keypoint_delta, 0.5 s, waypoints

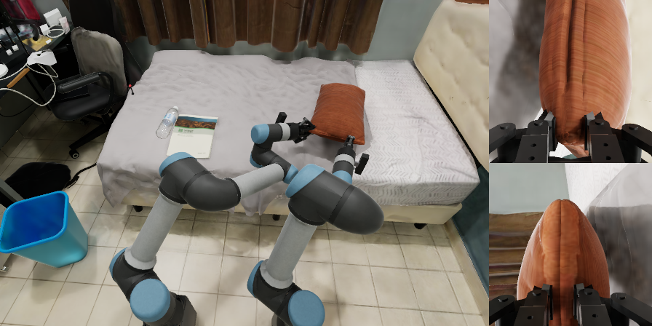R 454 839 847, 37 11 92, -5 99 -10, 13. L 305 835 899, 87 29 39, 27 -96 11, 16. Camera 1475, 0 76 65, 100 0 0

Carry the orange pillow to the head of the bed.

R500496500499509498501482502 L500494499496516498504486502
